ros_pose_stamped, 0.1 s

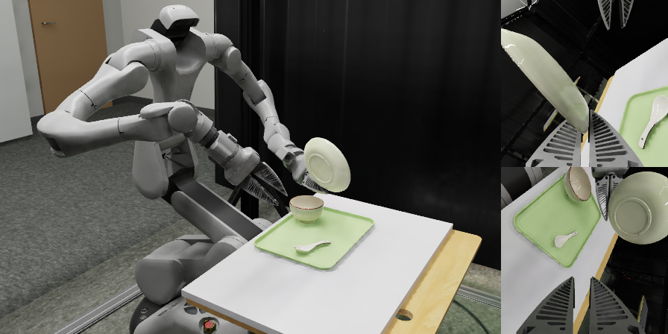R 347 -173 221, 54 48 -69, 51 46 73, 27. L 372 62 170, 82 -55 -11, -40 -44 -80, 10. Base. Camera 982 -1216 750, -54 77 -34, 82 57 0
right_pose: {position: {x: 0.3465, y: -0.1726, z: 0.2212}, orientation: {x: 0.374, y: 0.838, z: 0.362, w: 0.163}}
right_gripper: {position: 0.0273}
left_pose: {position: {x: 0.3724, y: 0.0616, z: 0.1705}, orientation: {x: -0.537, y: 0.518, z: -0.656, w: 0.117}}
left_gripper: {position: 0.0105}
base: {forward: 0.0000, left: 0.0000, turn_left: 0.000}

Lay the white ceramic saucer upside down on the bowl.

right_pose: {position: {x: 0.3464, y: -0.1725, z: 0.2213}, orientation: {x: 0.374, y: 0.838, z: 0.362, w: 0.162}}
right_gripper: {position: 0.0276}
left_pose: {position: {x: 0.3477, y: 0.0648, z: 0.1623}, orientation: {x: -0.584, y: 0.443, z: -0.679, w: 0.023}}
left_gripper: {position: 0.0000}
